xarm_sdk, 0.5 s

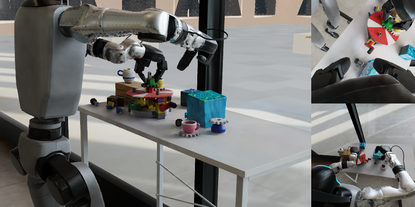R 322 -171 199, -5 64 -77, 86 42 29, 40, tips -27 53 126, -27 101 119, -53 38 50. L 371 36 118, 7 9 -99, 97 -26 4, 31, tips 22 64 122, 24 100 125, 50 39 48. Camera -589 -1060 372, 65 72 -22, 74 -67 1
right.set_servo_cartesian([321.8, -170.6, 198.5, 159.2, -34.9, 128.2])
right.set_gripper_position(361)
right.move_thumb(-26.7, 53.2, 126.1)
right.move_index(-27.0, 100.9, 118.8)
right.move_middle(-53.4, 37.5, 50.1)
left.set_servo_cartesian([371.0, 36.5, 118.3, 177.7, -6.1, 75.2])
left.set_gripper_position(273)
left.move_thumb(21.8, 63.8, 121.8)
left.move_index(24.3, 100.1, 124.8)
left.move_middle(49.7, 39.1, 47.8)

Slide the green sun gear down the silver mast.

right.set_servo_cartesian([321.8, -170.5, 198.5, 159.2, -34.9, 128.2])
right.set_gripper_position(412)
right.move_thumb(-26.7, 53.4, 126.1)
right.move_index(-26.7, 100.1, 118.7)
right.move_middle(-53.4, 37.6, 50.0)
left.set_servo_cartesian([370.5, 36.7, 105.4, 178.0, -6.0, 75.3])
left.set_gripper_position(209)
left.move_index(24.3, 100.2, 124.9)
